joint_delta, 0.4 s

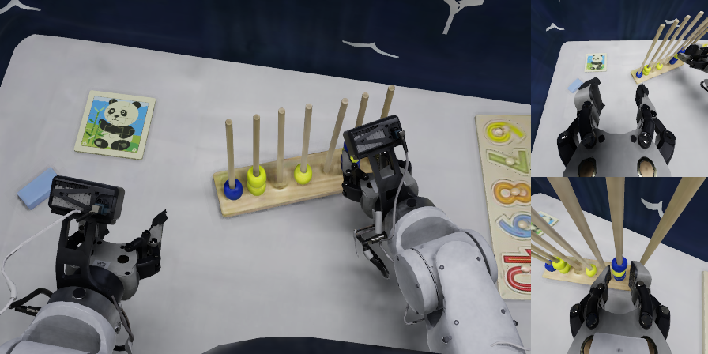R joints -62 -82 67 -72 -76 -7 24, 598 -68 80, 80 41 -43, 45 -89 0, 33. L joints 99 -70 -76 -131 80 19 -46, 428 206 203, 88 -7 -47, -8 -100 0, 58. Camera 151 18 988, 40 4 -92, 10 -99 0

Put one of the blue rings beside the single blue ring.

R513491496521495502489483 L500500500500500500500499
